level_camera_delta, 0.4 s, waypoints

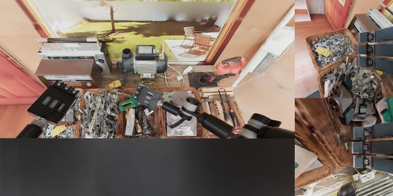R 11 841 408, 35 86 38, 41 22 -88, 17, tips -108 -69 128, -92 -90 120, -68 -108 122, -47 -128 116. L -349 609 238, -38 92 -5, -34 -9 94, 41, tips -112 65 131, -107 111 131, -84 131 131, -61 150 124. Base. Head 0 63. Camera 864, 1 89 45, 100 -1 0

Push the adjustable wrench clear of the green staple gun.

R494491501499498508499t500500500i500500500m501501500r500499500 L500501500500500500499t499501499i500500500m500500500r500500500 B500500500 E500499
